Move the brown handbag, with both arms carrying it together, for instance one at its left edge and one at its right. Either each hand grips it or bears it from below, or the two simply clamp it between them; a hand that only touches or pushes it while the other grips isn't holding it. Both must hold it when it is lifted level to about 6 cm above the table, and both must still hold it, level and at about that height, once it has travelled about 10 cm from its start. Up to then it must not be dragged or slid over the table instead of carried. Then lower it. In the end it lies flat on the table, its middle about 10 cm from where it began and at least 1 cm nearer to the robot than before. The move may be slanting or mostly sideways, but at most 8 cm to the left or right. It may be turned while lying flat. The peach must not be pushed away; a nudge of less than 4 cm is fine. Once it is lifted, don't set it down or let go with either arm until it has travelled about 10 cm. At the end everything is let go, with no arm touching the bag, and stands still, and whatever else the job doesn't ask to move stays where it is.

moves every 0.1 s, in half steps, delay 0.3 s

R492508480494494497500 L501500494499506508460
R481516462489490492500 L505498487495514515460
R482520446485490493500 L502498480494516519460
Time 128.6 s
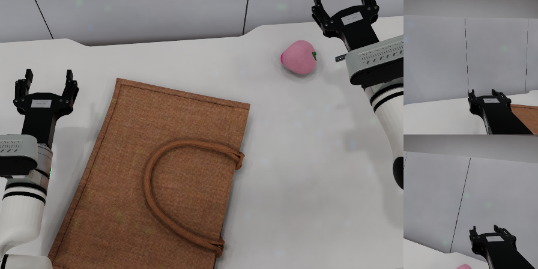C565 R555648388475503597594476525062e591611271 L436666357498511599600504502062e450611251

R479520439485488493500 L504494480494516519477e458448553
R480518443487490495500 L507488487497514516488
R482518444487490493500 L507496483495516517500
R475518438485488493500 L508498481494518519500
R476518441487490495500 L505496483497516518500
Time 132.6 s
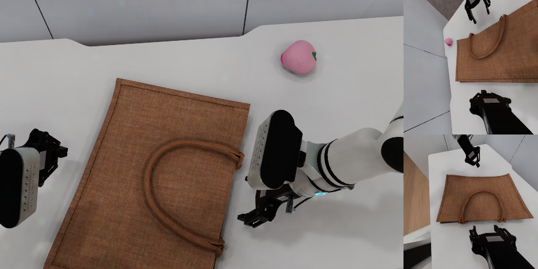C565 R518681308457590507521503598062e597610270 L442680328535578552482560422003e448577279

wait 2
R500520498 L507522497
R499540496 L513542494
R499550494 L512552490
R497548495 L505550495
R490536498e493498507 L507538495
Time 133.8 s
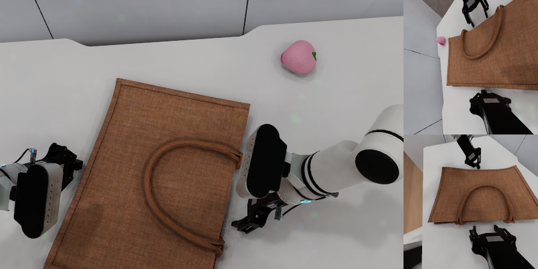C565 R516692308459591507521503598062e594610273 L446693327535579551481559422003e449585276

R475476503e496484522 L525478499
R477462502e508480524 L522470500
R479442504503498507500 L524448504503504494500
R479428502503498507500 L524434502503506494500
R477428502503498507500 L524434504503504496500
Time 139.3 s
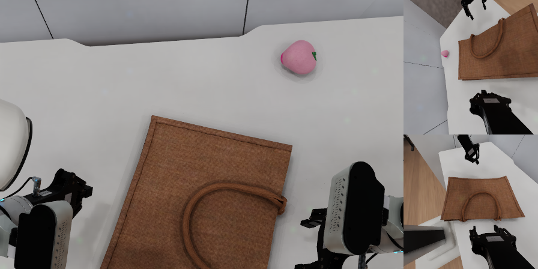C565 R538673287458591506521503598062e623600264 L456674309535579551480559422002e459571284

hold
hold
hold
hold
hold
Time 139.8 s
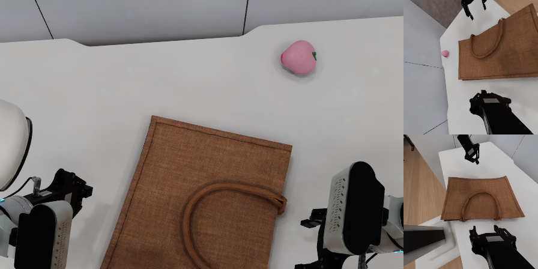C565 R538673287458591506521503598062e623600264 L456674309535579551480559422002e459571284

done
